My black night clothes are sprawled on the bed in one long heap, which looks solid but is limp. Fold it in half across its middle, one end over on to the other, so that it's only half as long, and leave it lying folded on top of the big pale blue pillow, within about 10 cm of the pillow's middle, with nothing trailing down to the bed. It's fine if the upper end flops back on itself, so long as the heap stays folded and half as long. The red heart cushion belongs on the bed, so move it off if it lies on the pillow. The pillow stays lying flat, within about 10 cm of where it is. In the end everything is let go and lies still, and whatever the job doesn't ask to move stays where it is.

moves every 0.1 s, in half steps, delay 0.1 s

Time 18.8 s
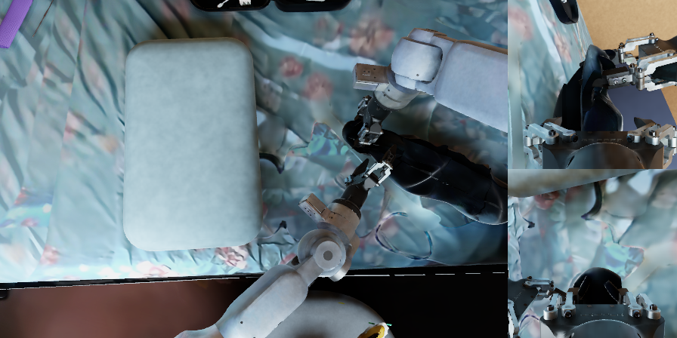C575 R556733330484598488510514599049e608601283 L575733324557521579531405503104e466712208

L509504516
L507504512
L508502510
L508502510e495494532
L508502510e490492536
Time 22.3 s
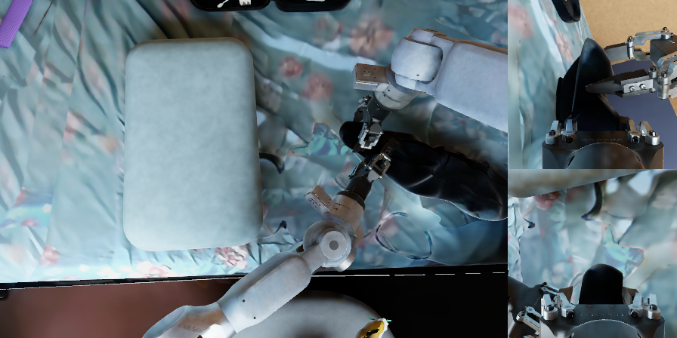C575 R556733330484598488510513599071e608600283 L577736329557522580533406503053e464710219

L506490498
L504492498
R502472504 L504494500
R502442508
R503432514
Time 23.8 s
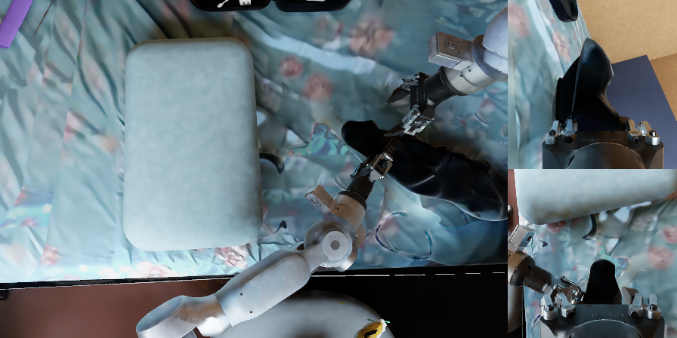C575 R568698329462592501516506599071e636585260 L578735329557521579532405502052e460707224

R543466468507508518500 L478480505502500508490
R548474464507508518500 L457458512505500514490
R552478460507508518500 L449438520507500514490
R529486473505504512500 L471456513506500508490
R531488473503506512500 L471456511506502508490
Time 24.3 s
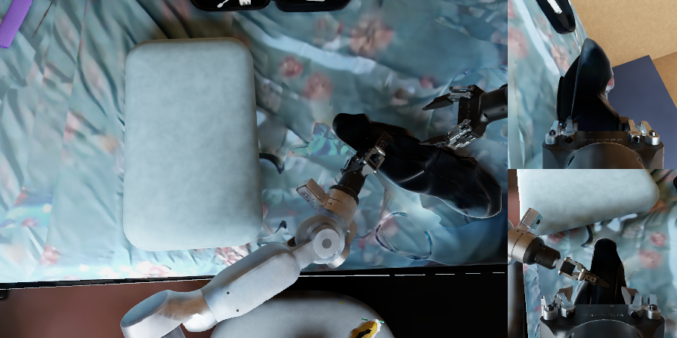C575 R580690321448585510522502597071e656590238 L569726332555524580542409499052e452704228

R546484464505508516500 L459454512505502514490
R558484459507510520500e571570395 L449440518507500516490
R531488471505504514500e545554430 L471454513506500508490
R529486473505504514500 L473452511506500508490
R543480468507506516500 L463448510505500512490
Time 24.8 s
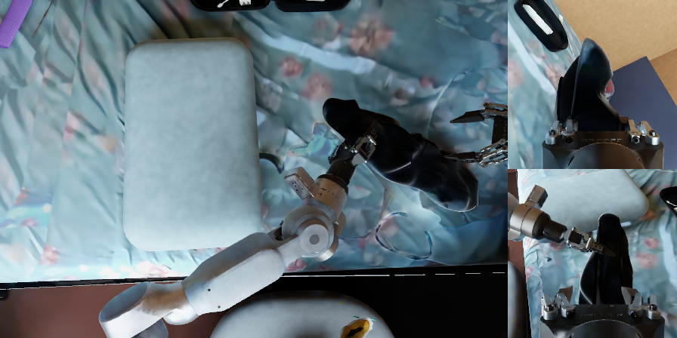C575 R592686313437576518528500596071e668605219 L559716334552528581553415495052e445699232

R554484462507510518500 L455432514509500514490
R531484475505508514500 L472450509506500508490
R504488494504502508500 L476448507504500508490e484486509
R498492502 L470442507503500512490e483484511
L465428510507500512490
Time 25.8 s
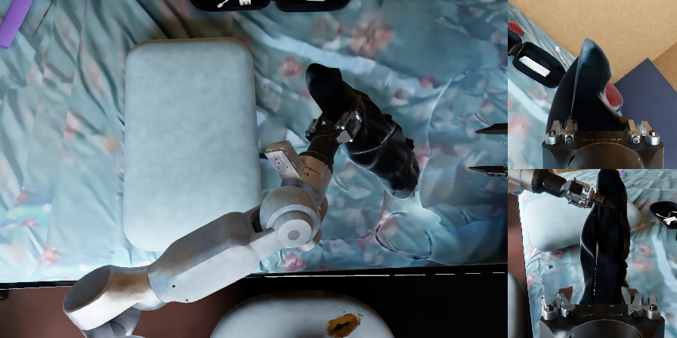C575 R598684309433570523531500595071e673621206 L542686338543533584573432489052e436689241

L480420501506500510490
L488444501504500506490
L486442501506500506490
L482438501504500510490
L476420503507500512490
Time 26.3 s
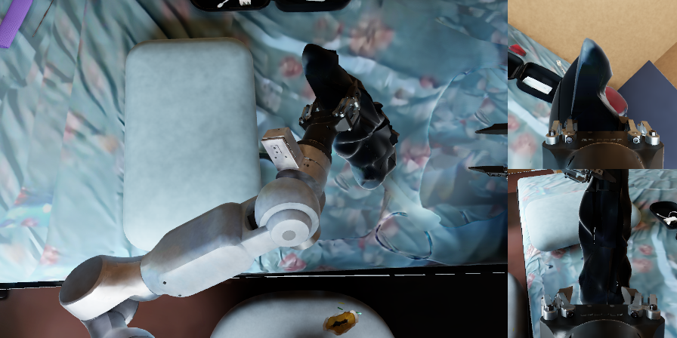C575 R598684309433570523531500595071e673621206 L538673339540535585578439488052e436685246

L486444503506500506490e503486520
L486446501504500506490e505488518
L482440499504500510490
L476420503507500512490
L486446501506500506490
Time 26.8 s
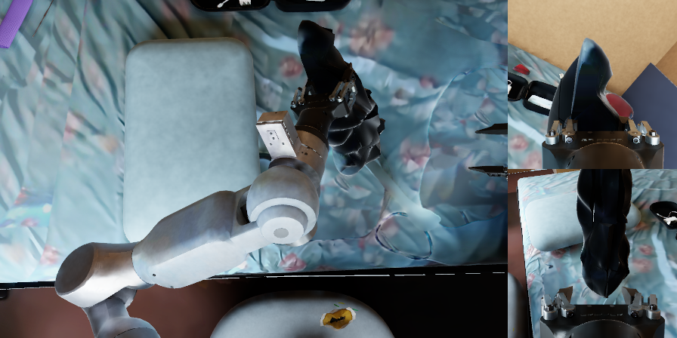C575 R598684309433570522531500595071e673621206 L532658339537536586584448486052e436679252

L480450501506500508490
L472446499503500512490
L466432502505498512490
L462436502507498512490
L454440502507498514490
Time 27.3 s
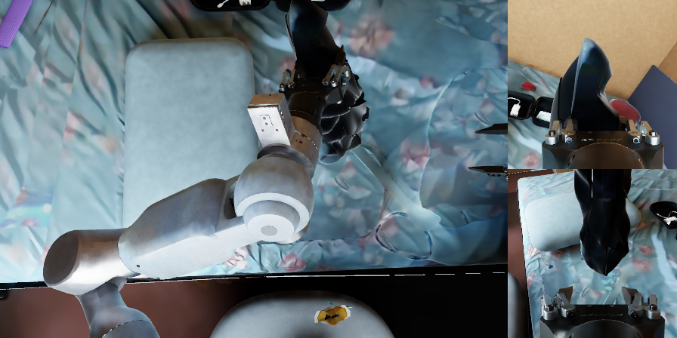C575 R598684309433570522531500595071e673621206 L525646340532536588589458484052e433670257

L458448502505498512490e463438510
L452452502504494508490e458438504
L442456501502492508490
L442460501502492506490
L438466501504492504490
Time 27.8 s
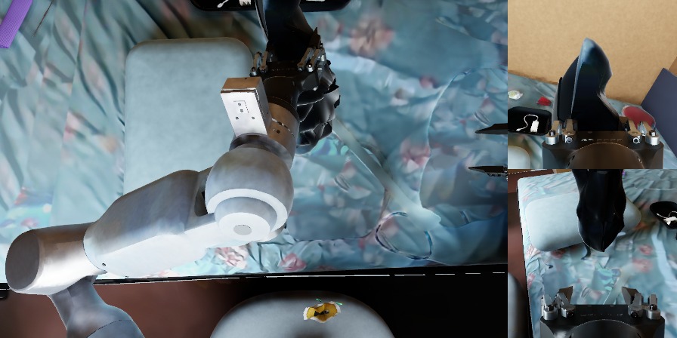C575 R598684309433570522531500595071e673621206 L511635341525536590593466488052e424659257

L432474501502492506490e441446467
L430478501502492506490e438438461
L426478501504490506490
L428486499502492506490
L432488499500492504490
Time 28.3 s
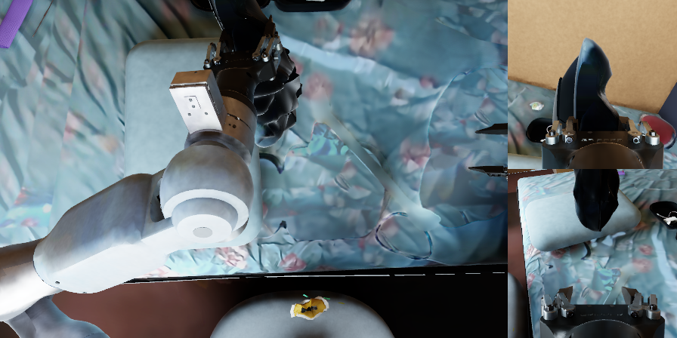C575 R598684309433570522531500595071e673621206 L492629341516536592596472494052e412649248

L452492500500494502490e464462462
L462494500500496502490e468460465
L460492500500494504490
L462494500
L470496501500496500490
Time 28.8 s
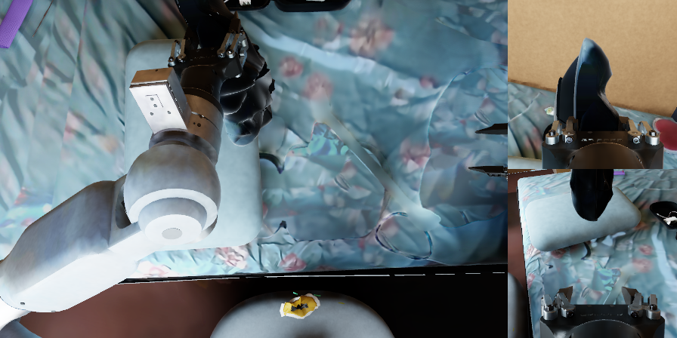C575 R598684309433570522531500595071e673621206 L484628341512536593597475497052e406644241

L472496501
L480496499500496500490e483474479
L482498499e485472481
L484496499
L486498499500498500490
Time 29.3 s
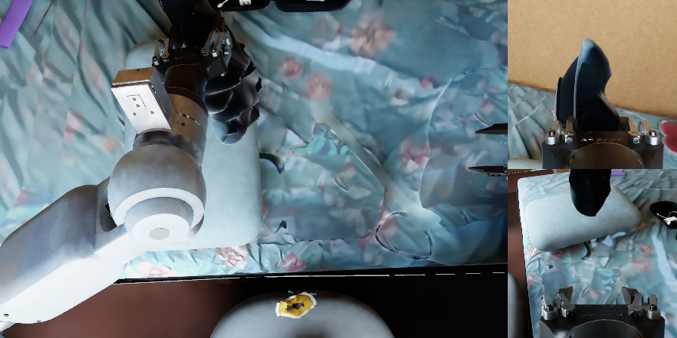C575 R598684309433570522531500595071e673621206 L479627341510536593597475499052e403641236

L486498499
L484496501
L488498501
L492500500
Le496484496
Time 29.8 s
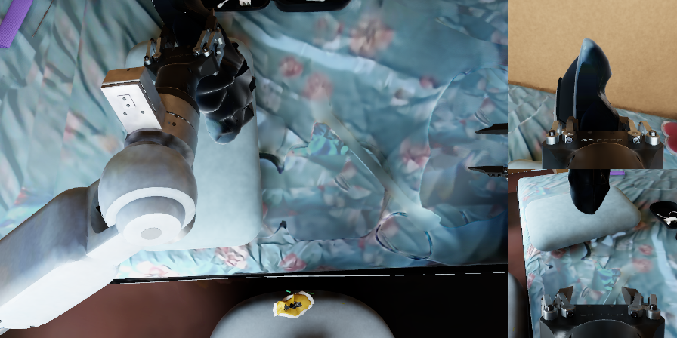C575 R598684309433570522531500595071e673621206 L477627341510536593597476499052e402640234

Le496484496
hold
hold
hold
hold
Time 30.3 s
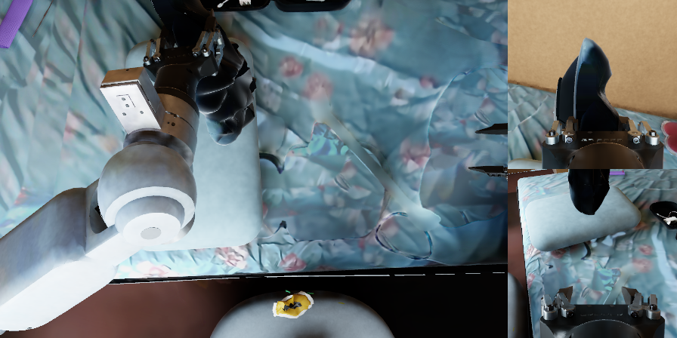C575 R598684309433570522531500595071e673621206 L477627341509536593597475500052e402639234

hold
hold
hold
hold
L476516499500498496490
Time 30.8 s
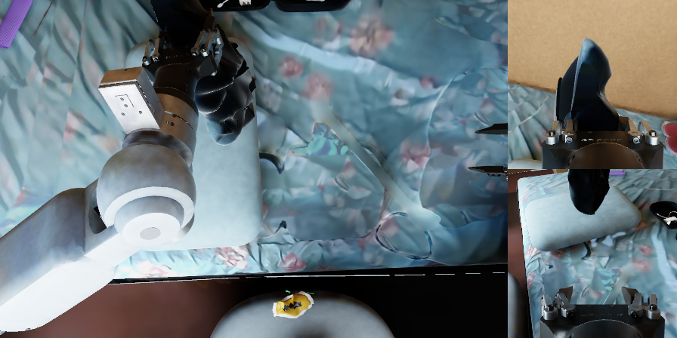C575 R598684309433570522531500595071e673621206 L476627341509536593597475500052e401638231

L450530498501496488490
L434542495499494486490
L454530496498496492490
L456530496498498492490
L450532496501498486490
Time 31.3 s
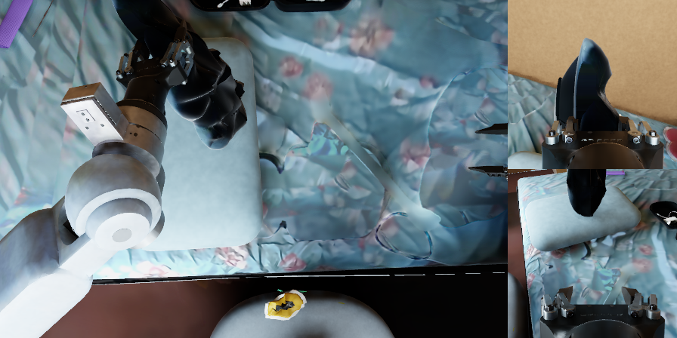C575 R598684309433570522531500595071e673620206 L464635340511534593593464502052e396634214

L432542495499494486490
L454532496498496492490
R472500505500502502492 L452534498498496492490
R444502509500502502492 L448538498499498486490
R428506505500498502494 L430548495497494486490
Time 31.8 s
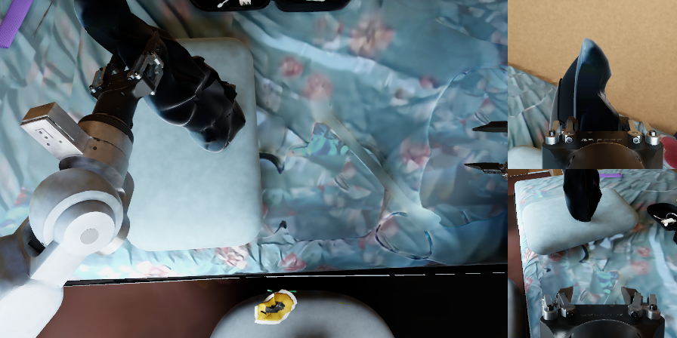C575 R591684311432569524533500594065e672615210 L450642339512532594588454504052e394626198

R452506502 L452538496496496492490
R452506502500500502489 L456540496496498492490
R440504509502502502489 L448544496497498486490
R426504505502498502492 L430550495497494486490
R450502502 L452536496496496492490
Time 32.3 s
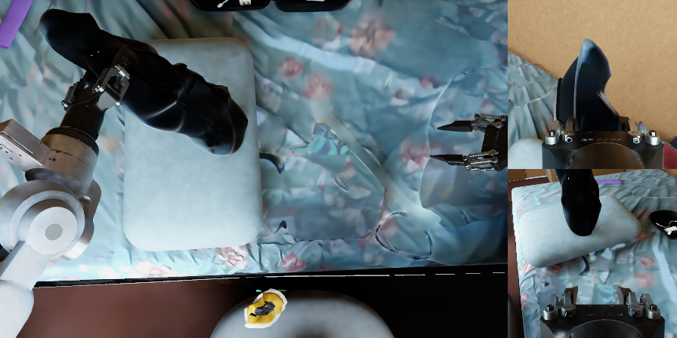C575 R578685313431568526534499594055e669605218 L439650338514531594583445506052e395619189

R452504502500500502489 L454538496496496490490e505470486
R439502511502502504489 L448542498499496486490e507466486
R426502507500498504492 L432554495497494486490
R452502502 L454538496498496492490
R452504504500500502489e489496532 L456540496498496490490
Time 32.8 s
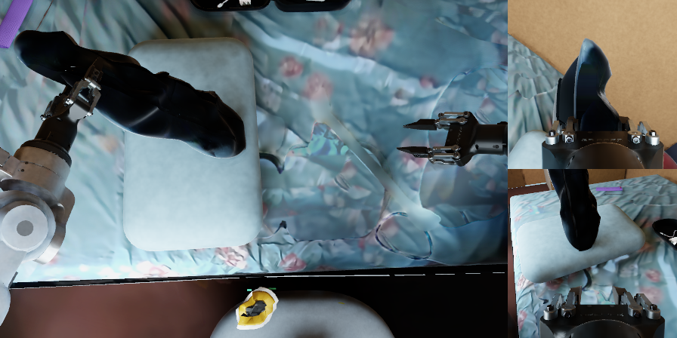C575 R563685316429566526535500594043e664599229 L427660337515530594576436508052e396613185

R438504509502502504489e484496541 L452546498501498484490
R426502505502498504492 L436558497499498484490
R452502502 L454542496496498490490
R452502504500500502489 L458544496499498488490
R439502511500502502489 L458550498501500482490
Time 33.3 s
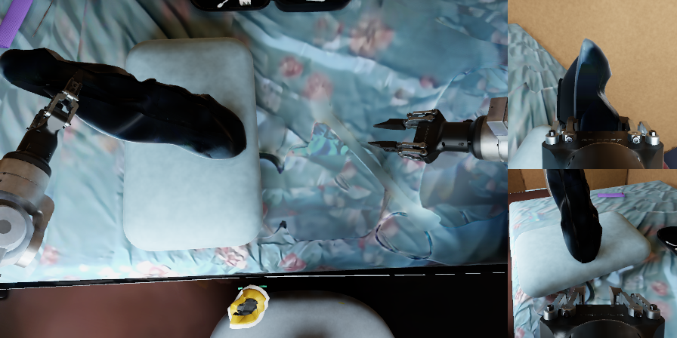C575 R549686319428564528537500593029e659597239 L417670336519527594567426508052e396613185

R428502507502498504492 L442566497497498482490
R452502504 L460544498499498488490
R454506502500500502489 L462546496499498488490
R442504509502502502489 L460554496499500484490
R430506507502500504492e470510549 L448568496499498482490
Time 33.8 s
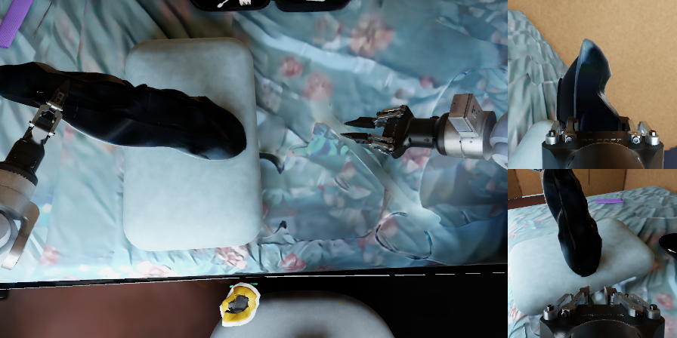C575 R534687322427561530537499593015e653596249 L407682336522524594556418508052e395616189

R452504504e483512531 L462548498499498488490
R454504506500500502492 L464550496499498488490
R443504513502502504493 L464554498501500482490
R430508509 L454574496499498482490
R458508504 L468548497498498490490
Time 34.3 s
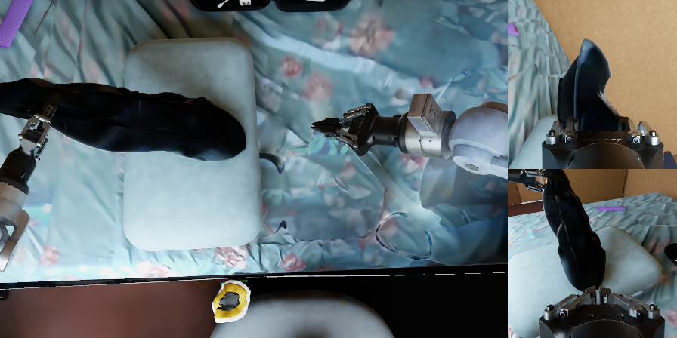C575 R522689323426560531538500592005e645597259 L400694336525520595545411507052e394622194

R456504506502500502495 L472544497498498490490
R441508513502502504495 L474548499503500486490
R426512509 L468566497503500484490
R456508508 L476546495500500490490
R456508508e475522527 L476546495498498490490
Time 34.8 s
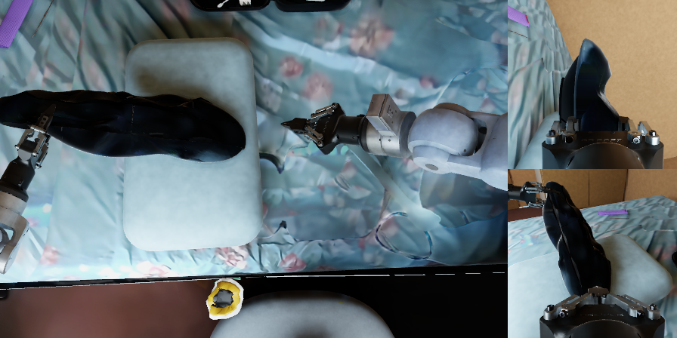C575 R508691326425558531538500592000e635600270 L394706336528515595534406505052e394633201

R441512513502502502500e464528536 L478550497503500486490
R428516509 L476566497503500484490
R452510506 L480548497500500490490
R454510510500500502500 L478546497500498490490e510552510
R441516513502502504500 L476552497503500486490e515568513
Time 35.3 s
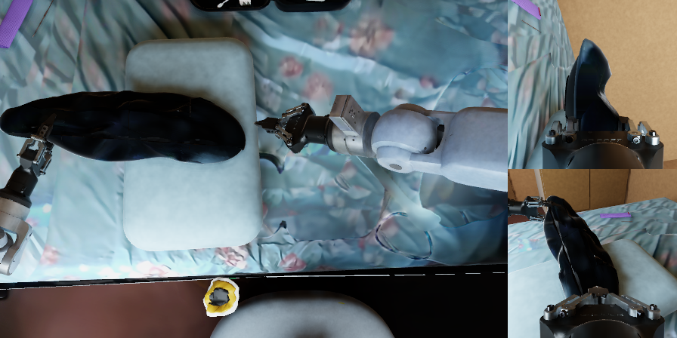C575 R495695328425557532539500592000e626604277 L391715336530510595525403502052e396643207

R429520511 L472568495501500484490
R456512506 L476546495500498490490
R456510510 L474542497502498490490
R443516513502502502500 L474550497503500486490
R430522509e449544526 L472566497501498486490
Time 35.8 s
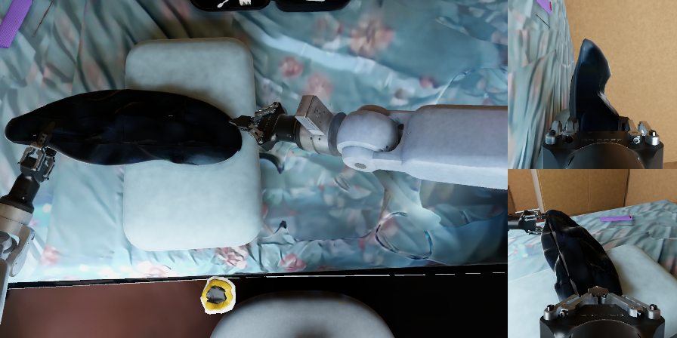C575 R480700330424556533540499592000e615609283 L387728335532504595512401500052e400657212

R458514508e475536515 L476542497500498492490
R458514510500500504500 L484518497
R443518513 L488500497
R436522509
R457510512
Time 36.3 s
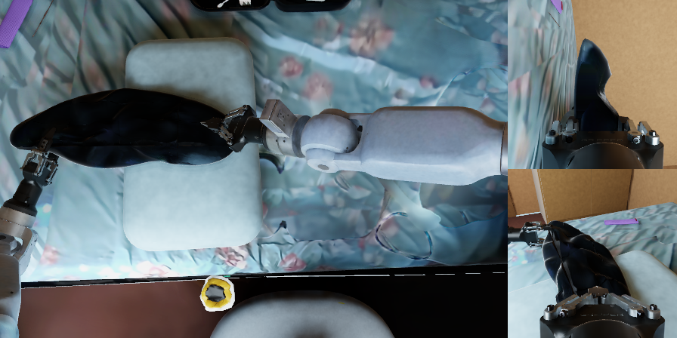C575 R466705332423554533539500592000e604618287 L384734335531502595509400500051e405665216

R467508513502502502500e484540505
R467510511e488546505
R468512503
R474506505
R480504507
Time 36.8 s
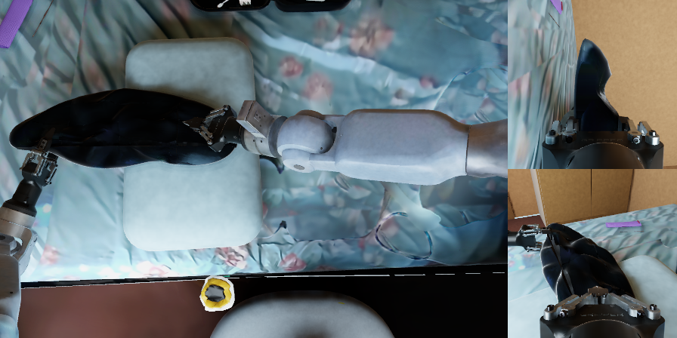C575 R459707333422553534540500592000e598626289 L384733335531502595508400500051e405665216

R484506503500502502500e494530500
R486504503e500532500
R488504501
R488500505
R488500503
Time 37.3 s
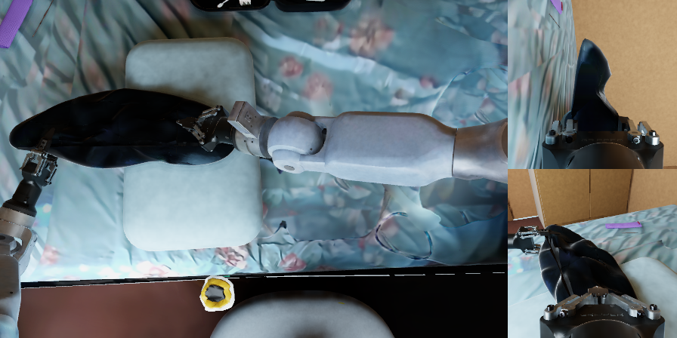C575 R455708334422553535541500591000e596630289 L384733335531502595508400500051e405665216

R490504502
R494502502e502518498
Re506516498
hold
hold
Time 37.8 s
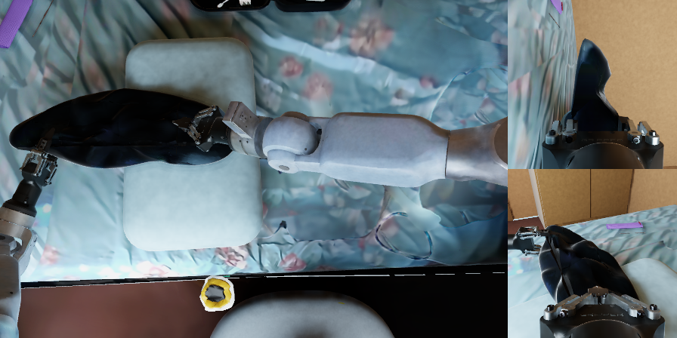C575 R454709334422553534541500591000e594633289 L384734335531502595508400500051e406666217

hold
R490512504 L500508500500500496490
R478528505 L500516500500500490490
R472536503 L502518502500500490490
R478534503 L500514502502500492490
R486526505 L500512502502500494490
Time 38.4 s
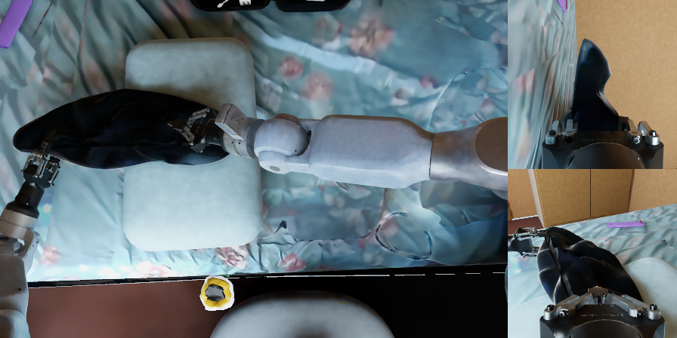C575 R449715336422553535541500591000e590636289 L384737335531499595501400498051e408670219

R492516502 L500510502
R492512502
R490512500
R490514498
R492514500
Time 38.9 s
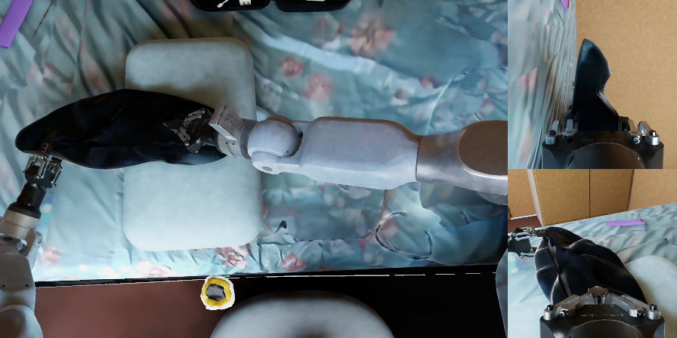C575 R447718336422553535541500591000e587639289 L384737335531499595500400498051e410672221

R492512500
R494512500
R494512498
R494510498
R496506496
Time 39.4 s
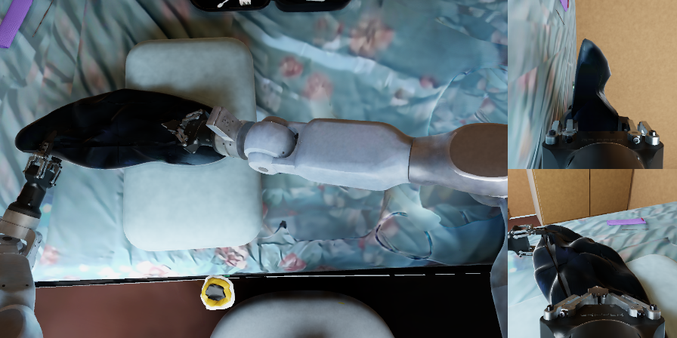C575 R445720337422552535541500591000e585640289 L384737335531499595500400498051e410672221

R500506496
R500506496
R500506496
R500504496
R500504496
R500504496
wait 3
R500506498
R500510498
R500512500
R500514500
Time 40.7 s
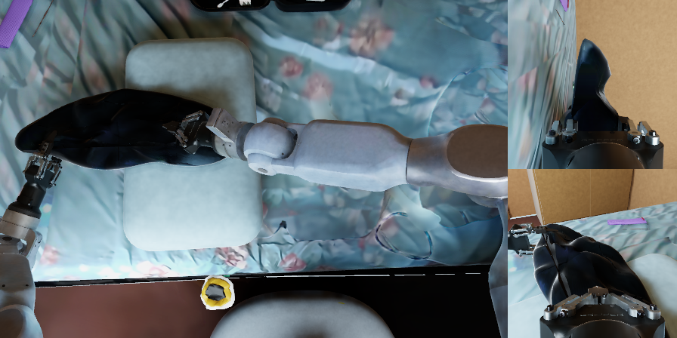C575 R445721337422552535541500591000e584641289 L384737335531499595500400498051e410672221

R500500500
R500500500
hold
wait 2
L500494500
L500490500500500504490
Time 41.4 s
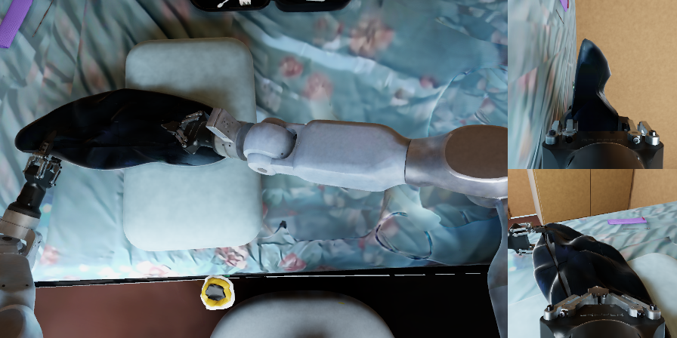C575 R445721337422552535541500591000e584641289 L384737335531499595501400499051e409671220

L502488500500500506490
L504488500500500506490
L504488500500500506490
L506488500500500506490
L506488500500500506490
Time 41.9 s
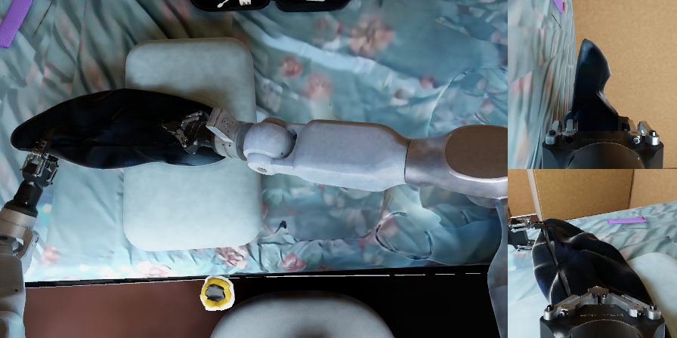C575 R445721337422553535541500591000e584641289 L384734335531501595507400499051e406667217

L506488500500500504490
L506488500500502504490
L506490500500502504490
L506490500500500506490
L506488500500500506490
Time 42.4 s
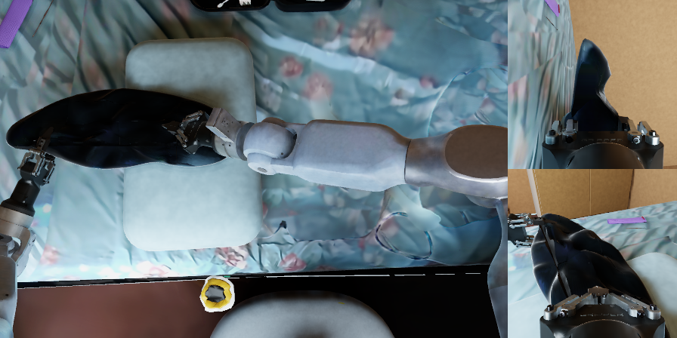C575 R445721337422553535541500591000e584641289 L384731335530503595513401500051e403662215

L506488500500502506490
L506488500500502506490
L506488500500500506490
L506488500500500506490
L506488500
